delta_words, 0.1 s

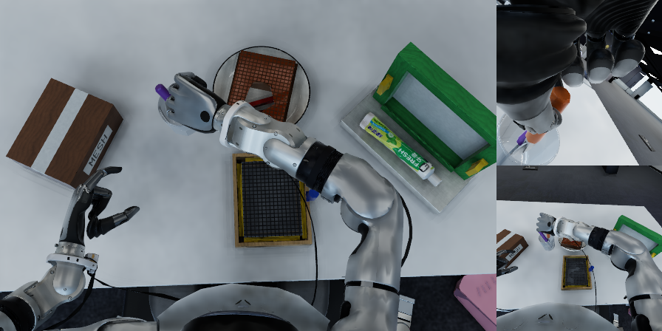R -93 804 320, -12 86 49, 96 22 -17, 16, tips 8 -78 134, 6 -107 134, 13 -74 87, 27 -78 83, 40 -81 75. L -195 822 170, 87 26 42, -41 -11 91, 57, tips -9 61 136, -10 133 133, 5 79 82, 19 82 79, 34 82 75. Camera 947, 0 97 25, 100 0 0

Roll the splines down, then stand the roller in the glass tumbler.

R down 15 away 2 tipaway 1 tipright 1 close 16t500501500i500500500 L right 0 tipaway 0 open 3t500500500i500500500
